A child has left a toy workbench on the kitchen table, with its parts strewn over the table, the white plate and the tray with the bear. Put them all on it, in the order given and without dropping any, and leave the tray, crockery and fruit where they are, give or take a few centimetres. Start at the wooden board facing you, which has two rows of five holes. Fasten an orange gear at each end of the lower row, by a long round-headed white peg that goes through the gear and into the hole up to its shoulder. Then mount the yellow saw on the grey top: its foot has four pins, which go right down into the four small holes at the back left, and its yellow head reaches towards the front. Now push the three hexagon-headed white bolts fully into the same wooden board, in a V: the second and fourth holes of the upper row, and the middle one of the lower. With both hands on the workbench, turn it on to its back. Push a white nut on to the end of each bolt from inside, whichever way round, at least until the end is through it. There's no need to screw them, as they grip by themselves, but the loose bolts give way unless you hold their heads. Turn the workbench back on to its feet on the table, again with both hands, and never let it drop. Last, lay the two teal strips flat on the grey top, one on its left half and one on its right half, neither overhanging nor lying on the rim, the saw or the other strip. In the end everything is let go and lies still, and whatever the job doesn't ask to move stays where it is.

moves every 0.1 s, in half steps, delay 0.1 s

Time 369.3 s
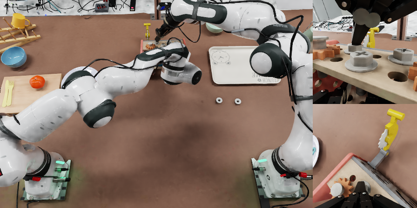C564 R495724456447585494566546560000e597641363 L495742452450542576586516548032e436668339

R494556474494494502500 L500502494
R494556474494494502500 L498500496
R494556474494494502500
R494556474494494502500 L496498500
R494556474494494502500 L496498500
R494556474494494502500 L498498498
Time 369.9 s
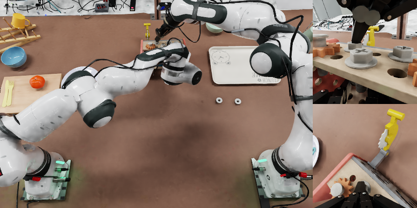C564 R495724456447585494566546560000e597641363 L495743451450543576586516548032e436668339

R494556474494494502500
R494556474494494502500 L500496498
R494556474494494502500 L500496498
R494556474494494502500 L498496500
R494556474494494502500 L498496500
R494556474494494502500 L498496500
R494556474494494502500
R494556474494494502500
R494556474494494502500
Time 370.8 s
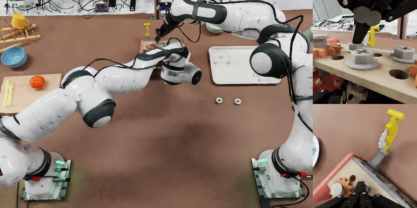C564 R495724456447585494566546560000e597641363 L494742451450543575586516548032e436667339

R494556474494494502500
R494556474494494502500
R494556474494494502500
R494556474494494502500 L500496500
R494556474494494502500 L500490500498502500490
R494556474494494502500 L500486502
R494556474494494502500 L500484504500502500490
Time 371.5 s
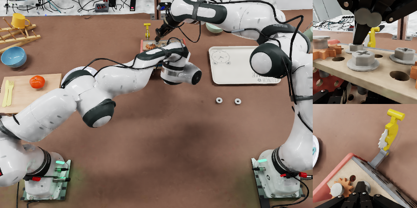C564 R495724456447585494566546560000e597641363 L494742451450543576586516548032e436667339

R494556474494494502500 L500482506
R494556474494494502500 L500484506502502500490
R494556474494494502500 L500490506
R494556474494494502500 L502494506
